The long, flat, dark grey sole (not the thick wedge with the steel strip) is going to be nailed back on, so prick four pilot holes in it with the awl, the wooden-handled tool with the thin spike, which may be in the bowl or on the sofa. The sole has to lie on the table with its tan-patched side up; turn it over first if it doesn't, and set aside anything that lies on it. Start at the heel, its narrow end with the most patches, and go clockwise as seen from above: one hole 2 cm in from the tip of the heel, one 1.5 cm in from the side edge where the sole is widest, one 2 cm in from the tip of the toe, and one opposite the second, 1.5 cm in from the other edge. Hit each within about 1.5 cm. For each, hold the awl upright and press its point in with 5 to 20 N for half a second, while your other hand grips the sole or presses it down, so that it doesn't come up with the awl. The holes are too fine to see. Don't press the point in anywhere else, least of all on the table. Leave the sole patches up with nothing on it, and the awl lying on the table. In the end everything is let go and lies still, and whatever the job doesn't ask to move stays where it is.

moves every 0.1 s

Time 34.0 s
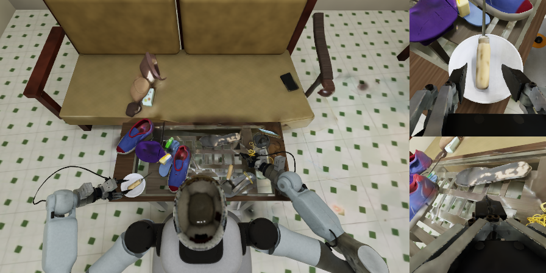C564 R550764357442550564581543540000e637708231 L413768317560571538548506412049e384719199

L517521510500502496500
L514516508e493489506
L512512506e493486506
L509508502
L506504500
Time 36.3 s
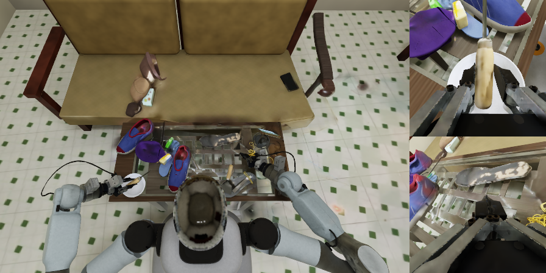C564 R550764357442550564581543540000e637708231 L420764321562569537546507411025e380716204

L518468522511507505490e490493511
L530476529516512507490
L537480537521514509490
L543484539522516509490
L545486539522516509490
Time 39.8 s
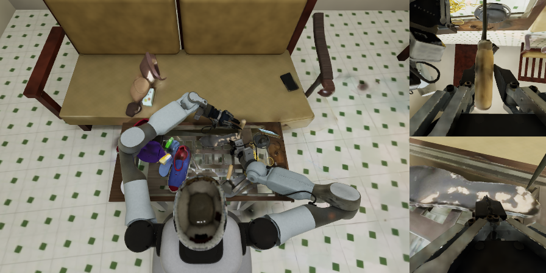C564 R540785386467551579592500538000e637710284 L555749388589537473527504596025e428702342

R502510496 L506512503506505503490
R502510496 L504508502504502502490
R502510497e499496504 L502504501
R502510497e499496504 L501501501
R502510496
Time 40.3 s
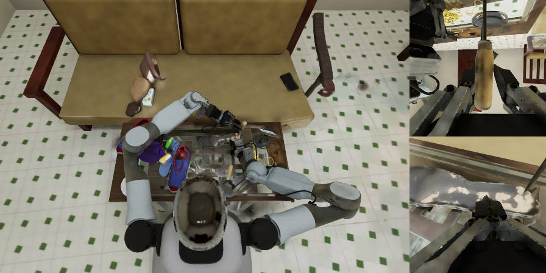C564 R540785386467551579592500538000e637709285 L556753388587540472530500595025e432702343

R502510496
R502510496
R502510496
R502510496
R502510496
R502510496
R502510496
R502510496 L502502501
R502510496 L503503502
R502510496 L504505502
R502510496 L503506502
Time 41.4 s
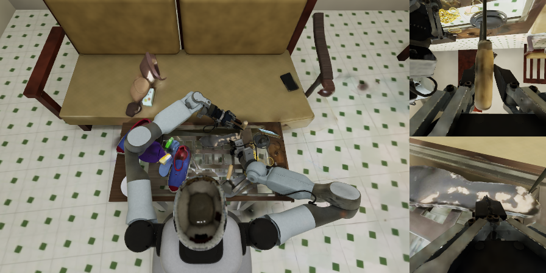C564 R540785386467551579592500538000e637709285 L558753389587540472530499595025e433703343

R502510496 L503505502
R502510496 L501505501
R502510496 L500506500e500510501
R502510496 L499508500e500511501
R502510496 L500505501
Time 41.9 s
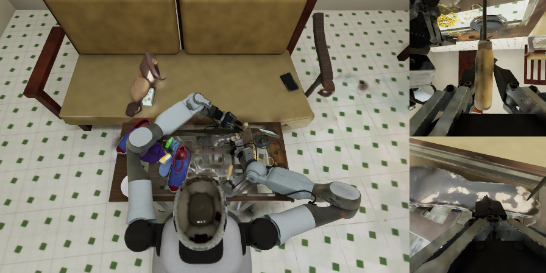C564 R540785386467551579592500538000e637709285 L559756389587540472531500595025e434706344

R502510496 L499505502
R502510496 L499505501
R502510496 L500507500
R502510496 L500508499
R502510496 L500500500
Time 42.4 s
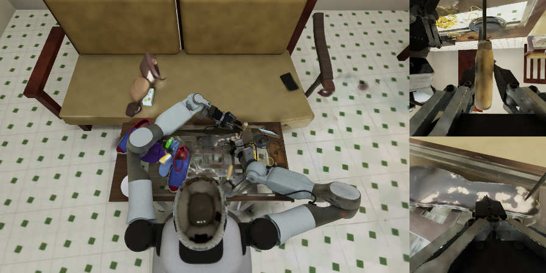C564 R540785386467551579592500538000e637709285 L559757389588539472531499595025e434707344

R502510496
R502510496
R502510496
R502510496 L499505500
R502510496 L498507500500500501490
R502510496 L498508500
R502510496 L497510500500500502490
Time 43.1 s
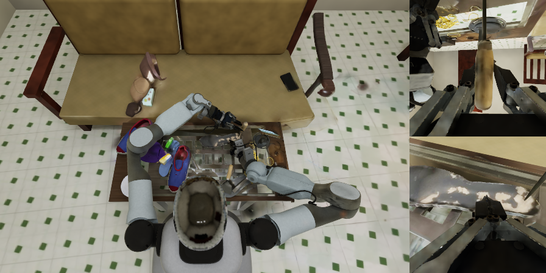C564 R540785386467551579592500538000e637709285 L559757389587540472531499595025e434707344

R502510496 L497512500
R502510496 L496514500500500503490
R502510496 L496514500500500503490
R502510496 L496513500500500503490
R502510496 L495513500500500503490
R502510496 L495513500500500503490
R502510496 L495513500500500503490
R502510496 L495513500500499503490
R502510496 L495513500
R502510496 L495513500e498507500
R502510496 L495513500e499507500
R502510496 L495513501
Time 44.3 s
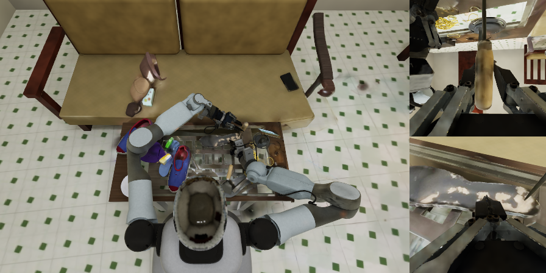C564 R540785386467551579592500538000e637709285 L559757389587541472531498595025e434707344

R502510496 L495513501
R502510496 L495513500
R502510496 L495513500
R502510496 L496507500499500502490
R502510496 L496500500498500501490
R502510496 L495490499498500499490
R502510496 L494479498498500498490
R502510496 L476478494
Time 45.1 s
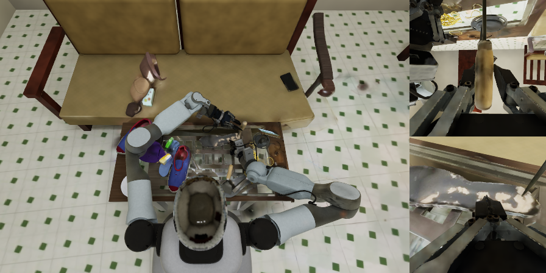C564 R540785386467551579592500538000e637709285 L556753389587540471531501595026e430706343

R502510496 L460482488
R502510496 L445493481
R502510496 L443498474500501499490
R502510496 L444502470
R502510496 L447504469
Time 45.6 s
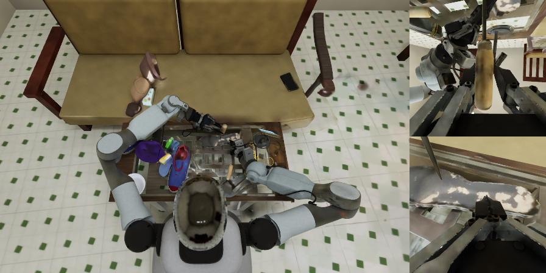C564 R540785386467551579592500538000e637709285 L528751381588539472530500595025e407702334

R502510496 L463510475
R502510496 L478515483e483499487
R502510496 L492516490e495500496
R502510496 L496514497
R502510496 L498510499499500501490
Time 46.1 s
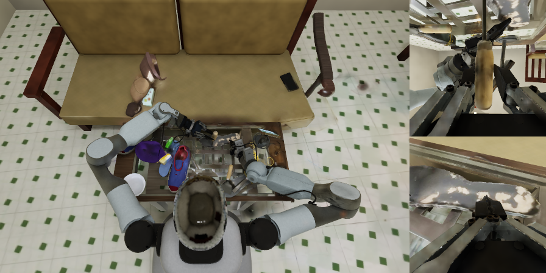C564 R540785386467551579592500538000e637709285 L519757375588539471531500595025e398702329

R502510496 L497512499499500503490
R502510496 L496513499499500503490
R502510496 L495514499499500503490
R502510496 L495513499499500503490
R502510496 L496513499
R502510496 L496513499
R502510496 L495513499
R502510496 L495513499
R502510496 L495513499
R502510496 L495513499
R502510496 L495513499
R502510496 L495513499
R502510496 L495513499
R502510496 L495513499
R502510496 L495513499
R502510496 L496507499
R502510496 L497500499499499501490
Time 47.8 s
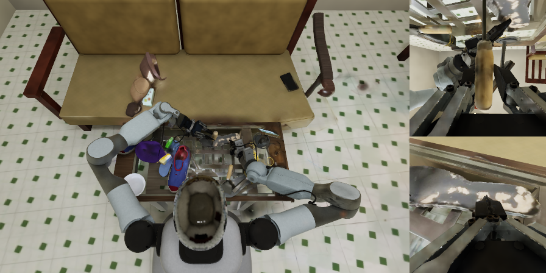C564 R540785386467551579592500538000e637709285 L519757376587540471531501595025e399702329

R502510496 L494490502
R502510496 L491481505500500499490
R502510496 L477483515
R502510496 L462491525
R502510496 L466506524
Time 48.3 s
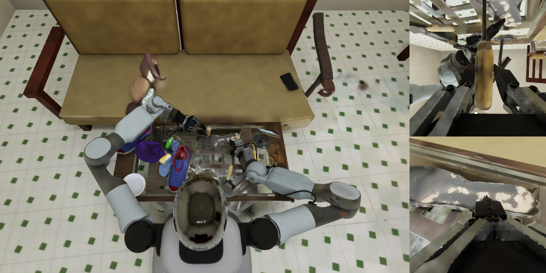C564 R540785386467551579592500538000e637709285 L509752381587539470532501595025e398701328

R502510496 L479516517
R502510496 L491519505
R502510496 L497516502
R502510496 L499512500e503497502
R502510496 L498512499499500502490e503495502
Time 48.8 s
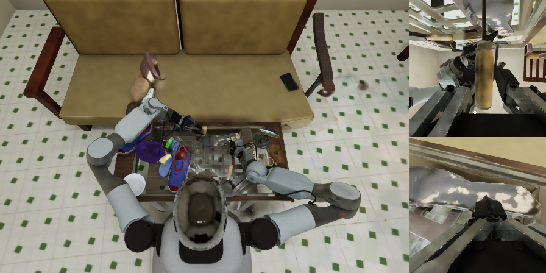C564 R540785386467551579592500538000e637709285 L505758384588538471531500595026e398703329

R502510496 L496513499499500503490
R502510496 L496514499499500503490
R502510496 L495513499
R502510496 L495513499
R502510496 L496513499
R502510496 L496513499
R502510496 L495513499
R502510496 L495513499
R502510496 L496513499
R502510496 L496513499
R502510496 L495513499
R502510496 L495513498
R502510496 L495513498
R502510496 L496513498
R502510496 L496506499
R502510496 L497500499500499502490
R502510496 L500489501500499500490
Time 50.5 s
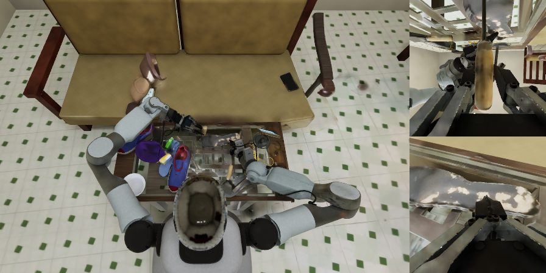C564 R540785386467551579592500538000e637709285 L505758384587540471531501595026e399702330

R502510496 L504478502
R502510496 L521481510500500498490
R502510496 L536488517
R502510496 L531506513
R502510496 L517516510
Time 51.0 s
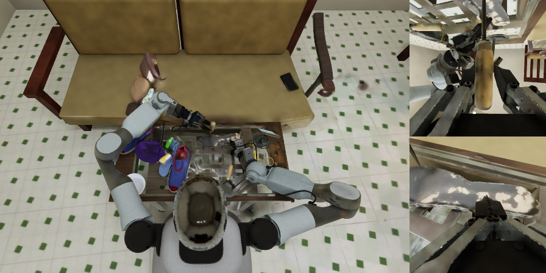C564 R540785386467551579592500538000e637709285 L516754388587539471531501595026e406701334

R502510496 L505518507e510504506
R502510496 L502515502e506501504
R502510496 L497512501500500501490
R502510496 L496512500500500503490
R502510496 L496513500500500503490
